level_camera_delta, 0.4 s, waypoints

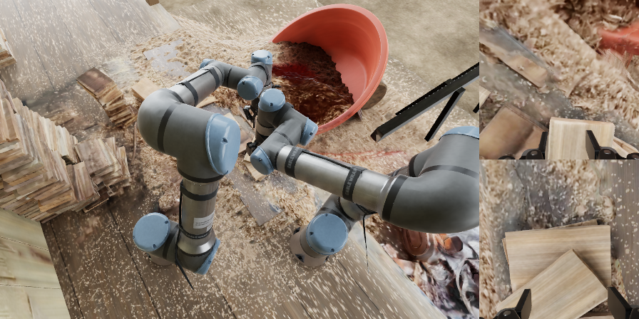R 110 880 519, 0 100 1, -87 1 -49, 78. L 106 900 663, 6 97 -23, 96 -12 -26, 42. Camera 984, 2 88 48, 100 -2 0

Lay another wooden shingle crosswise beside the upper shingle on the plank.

R502499485500509499501 L516500484499510497501
